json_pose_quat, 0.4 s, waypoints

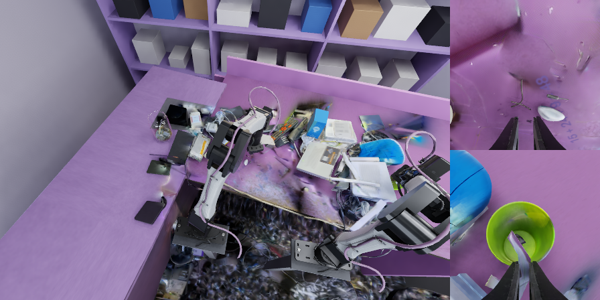R 325 -545 104, 48 -54 -69, -71 -70 5, 7. L 384 83 26, -2 2 -100, -92 -40 1, 11. Camera -121 114 831, 52 10 -85, 18 -98 0
{"right": {"position": [0.325, -0.545, 0.104], "rotation": [0.174, 0.852, -0.348, 0.352], "gripper": 0.007}, "left": {"position": [0.384, 0.083, 0.026], "rotation": [0.004, -0.836, 0.549, 0.014], "gripper": 0.011}}

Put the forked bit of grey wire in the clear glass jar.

{"right": {"position": [0.336, -0.563, 0.126], "rotation": [0.187, 0.835, -0.338, 0.391], "gripper": 0.000}, "left": {"position": [0.385, 0.082, 0.028], "rotation": [0.005, -0.835, 0.550, 0.011], "gripper": 0.010}}
